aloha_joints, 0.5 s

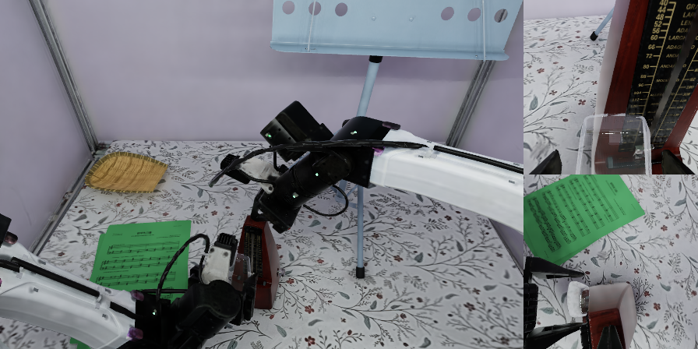R joints 56 110 106 -50 -8 -10, 259 26 212, 22 55 -80, 93 -38 -1, 0. L joints -75 96 37 22 -49 -32, 215 68 94, 86 -33 -38, -34 -94 5, 74. Camera -165 8 671, 76 2 -65, 2 -100 -1
[-1.312, 1.675, 0.652, 0.386, -0.852, -0.562, 0.79, 0.980, 1.927, 1.849, -0.876, -0.144, -0.166, 0.00]

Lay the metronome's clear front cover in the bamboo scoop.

[-1.313, 1.677, 0.649, 0.422, -0.850, -0.530, 0.79, 0.980, 1.927, 1.849, -0.876, -0.144, -0.166, 0.00]
